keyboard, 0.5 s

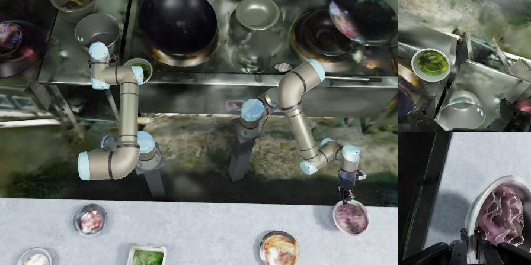R 726 1784 545, 12 86 -50, 20 -52 -83, 12. L -477 1476 1165, -18 87 46, -94 -2 -33, 88. Camera 1920, 0 89 46, 100 0 0

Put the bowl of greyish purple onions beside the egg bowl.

R> d9 r28 w12 x12
